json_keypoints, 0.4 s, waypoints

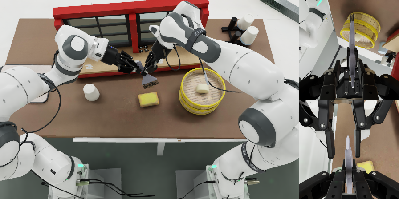R 370 10 251, -37 54 -76, 91 4 -42, 11. L 373 35 278, -16 -85 -50, 91 6 -40, 34. Camera -175 -22 1135, 42 1 -91, 0 -100 -1
{"right": {"points": [413.8, -55.0, 341.4, 355.7, 9.4, 257.2, 383.4, 10.5, 244.4]}, "left": {"points": [392.2, 137.9, 337.5, 398.0, 37.2, 267.0, 348.4, 33.7, 288.9]}}

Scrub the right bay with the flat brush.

{"right": {"points": [417.6, -56.9, 340.9, 369.0, 10.1, 253.4, 387.5, 9.3, 244.9]}, "left": {"points": [397.9, 202.7, 368.9, 413.0, 108.0, 290.2, 355.4, 99.5, 314.7]}}
